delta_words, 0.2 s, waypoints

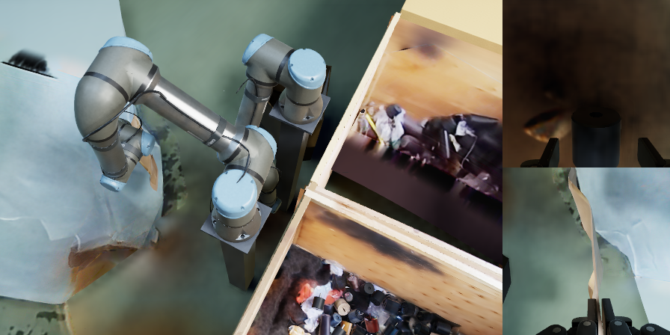R -468 1466 855, -1 89 46, -99 -8 13, 7. L -49 2150 755, 12 98 16, -78 19 -60, 71. Camera 2197, 0 90 43, 100 0 0

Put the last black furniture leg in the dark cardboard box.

R right 0 close 7 L right 2 down 10 away 2 tipaway 0 open 1
